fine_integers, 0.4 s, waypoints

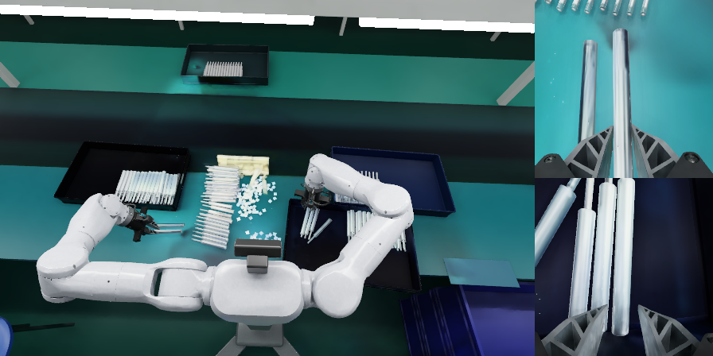R 384 -199 45, -20 4 -98, 24 97 -1, 24. L 263 440 33, 2 -45 -89, -100 -5 1, 15. Camera -124 -16 1130, 52 0 -85, 3 -100 2
38398,-19885,4470,-3580,-29137,-274,2421,26307,44023,3254,20068,-19134,4755,1513

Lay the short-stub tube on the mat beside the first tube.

38329,-19791,2629,-3586,-29098,-283,2426,26311,44119,1697,20118,-19116,4772,0
